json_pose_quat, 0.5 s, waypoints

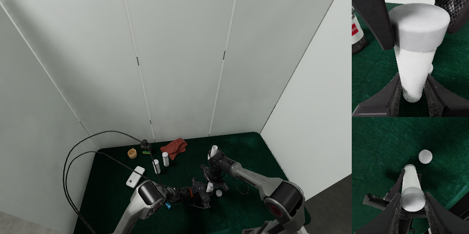R 244 -152 135, -2 -1 -100, -81 -58 2, 34. L 244 -151 47, 25 -86 -43, -96 -28 0, 31. Camera -80 37 975, 70 -4 -71, -8 -100 -3
{"right": {"position": [0.244, -0.152, 0.135], "rotation": [0.007, 0.889, -0.457, -0.005], "gripper": 0.034}, "left": {"position": [0.244, -0.151, 0.047], "rotation": [0.319, 0.678, -0.507, 0.426], "gripper": 0.031}}

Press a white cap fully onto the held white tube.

{"right": {"position": [0.244, -0.153, 0.117], "rotation": [0.006, 0.889, -0.457, -0.005], "gripper": 0.000}, "left": {"rotation": [0.319, 0.679, -0.506, 0.426], "gripper": 0.000}}
